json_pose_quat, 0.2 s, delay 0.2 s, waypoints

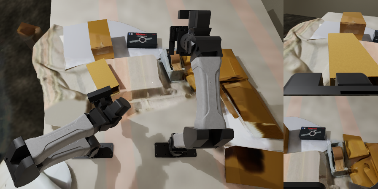R 337 -194 324, 76 2 -65, 2 -100 0, 73. L 217 152 125, 86 40 -31, 42 -91 -1, 0. Camera -143 -16 866, 46 -3 -89, -1 -100 2
{"right": {"position": [0.337, -0.194, 0.324], "rotation": [0.005, -0.907, -0.007, -0.420], "gripper": 0.073}, "left": {"position": [0.217, 0.152, 0.125], "rotation": [0.128, -0.792, -0.170, -0.572], "gripper": 0.000}}

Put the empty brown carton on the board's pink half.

{"left": {"position": [0.186, 0.150, 0.111], "rotation": [0.156, -0.777, -0.208, -0.573]}}
